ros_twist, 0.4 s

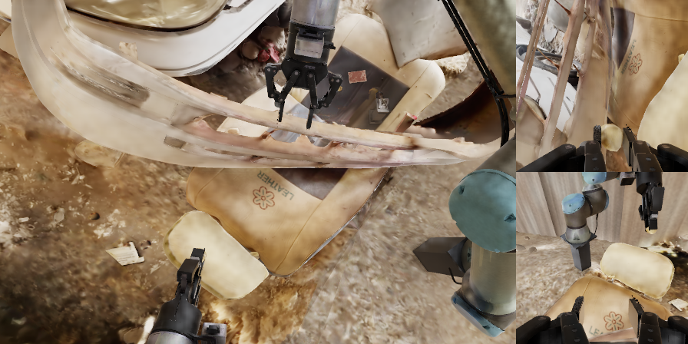R 557 -16 770, -53 52 -67, 71 71 -2, 50. L 445 294 674, 55 -53 -65, -50 41 -76, 25. Camera 407 172 1433, 15 -10 -98, -57 -82 0

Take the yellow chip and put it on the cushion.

right_twist: {linear: {x: -0.126, y: 0.202, z: -0.065}, angular: {x: 0.25, y: 0.22, z: 0.00}}
right_gripper: {position: 0.050}
left_twist: {linear: {x: -0.032, y: -0.229, z: 0.030}, angular: {x: -0.15, y: -0.25, z: -0.07}}
left_gripper: {position: 0.000}
